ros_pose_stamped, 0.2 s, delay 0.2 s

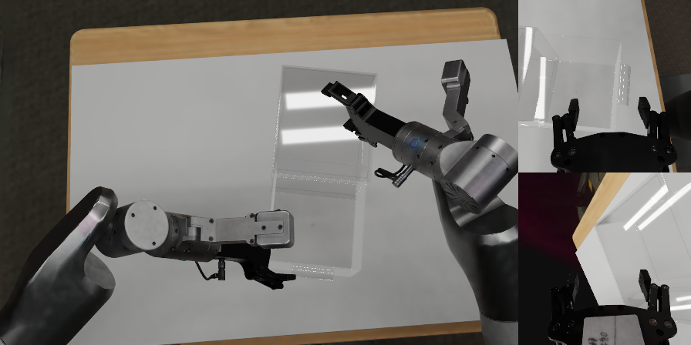R 482 -114 188, 64 48 -60, -40 -47 -79, 70. L 288 -12 142, -2 -75 -66, -100 5 -3, 70. Camera 119 36 1059, 30 -2 -95, -7 -100 0
right_pose: {position: {x: 0.4820, y: -0.1136, z: 0.1877}, orientation: {x: -0.826, y: 0.346, z: -0.224, w: 0.385}}
right_gripper: {position: 0.0698}
left_pose: {position: {x: 0.2885, y: -0.0117, z: 0.1423}, orientation: {x: 0.623, y: -0.665, z: 0.292, w: 0.288}}
left_gripper: {position: 0.0698}

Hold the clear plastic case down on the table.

right_pose: {position: {x: 0.4830, y: -0.1054, z: 0.1835}, orientation: {x: -0.821, y: 0.365, z: -0.201, w: 0.391}}
left_pose: {position: {x: 0.2748, y: -0.0295, z: 0.1384}, orientation: {x: 0.604, y: -0.688, z: 0.271, w: 0.298}}
